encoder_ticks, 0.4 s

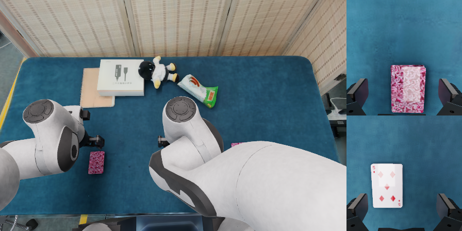R joints 21 -11 12 -162 4 152 -16, 311 -58 111, 0 -1 -100, -1 -100 1, 78. L joints 11 -11 -7 -168 -3 157 -39, 332 277 87, -1 1 -100, 0 -100 -1, 78. Camera 114 -30 875, 38 -2 -92, -6 -100 0
2282,1928,2186,201,2094,3777,1870,78,2169,1927,1965,138,2018,3834,1606,78

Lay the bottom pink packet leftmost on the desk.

2282,1928,2186,201,2094,3777,1870,79,2157,1850,1968,120,1995,3778,1618,78
